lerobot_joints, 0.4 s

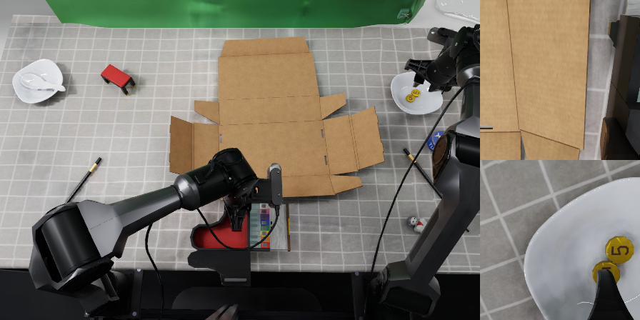R joints -17 129 -114 2 66 4, 491 -439 68, 21 -6 -98, -35 -94 -2, 33. L joints -59 100 -71 0 64 32, 180 21 77, 0 0 -100, -100 -1 0, 10. Camera 2 2 856, 34 2 -94, 2 -100 -2
{"right_j1.pos": -17.1, "right_j2.pos": 129.3, "right_j3.pos": -113.6, "right_j4.pos": 1.5, "right_j5.pos": 65.5, "right_j6.pos": 4.0, "right_grip.pos": 33, "left_j1.pos": -58.6, "left_j2.pos": 100.1, "left_j3.pos": -70.7, "left_j4.pos": 0.3, "left_j5.pos": 64.1, "left_j6.pos": 32.4, "left_grip.pos": 10}

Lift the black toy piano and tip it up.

{"right_j1.pos": -17.4, "right_j2.pos": 128.9, "right_j3.pos": -114.0, "right_j4.pos": 1.6, "right_j5.pos": 66.0, "right_j6.pos": 3.8, "right_grip.pos": 33, "left_j1.pos": -58.8, "left_j2.pos": 100.0, "left_j3.pos": -70.4, "left_j4.pos": 0.6, "left_j5.pos": 64.3, "left_j6.pos": 32.6, "left_grip.pos": 0}
